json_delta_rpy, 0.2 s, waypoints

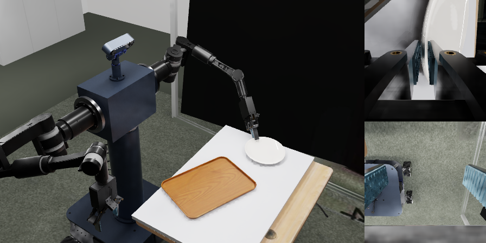R 361 -434 101, -2 -1 -100, 2 -100 1, 84. L 535 455 33, 61 -45 -66, 54 -38 75, 9. Base. Camera 1198 -1132 1280, -48 67 -56, 82 58 0

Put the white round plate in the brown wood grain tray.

{"right": {"position": {"x": 0.1, "y": 0.3, "z": 0.1}, "rotation": {"roll": 0.0, "pitch": 0.0, "yaw": 0.1}}, "left": {"position": {"x": 0.1, "y": 0.0, "z": 24.7}, "rotation": {"roll": -0.2, "pitch": 0.2, "yaw": 0.2}, "grip": 0.00}}
